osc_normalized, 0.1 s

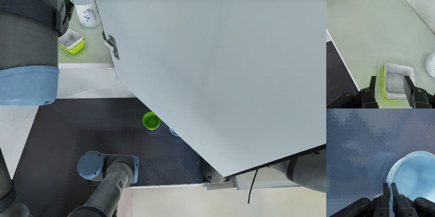R 232 -169 68, -14 36 -92, -5 93 37, 5. L 234 267 687, 55 41 -73, 79 -53 31, 40. Camera -152 4 975, 49 -3 -87, -3 -100 2

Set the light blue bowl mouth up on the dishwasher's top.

[0.002, 0.002, -0.031, 0.000, 0.000, 0.000, 1.00, 0.000, 0.000, 0.000, 0.000, 0.000, 0.000, 0.09]
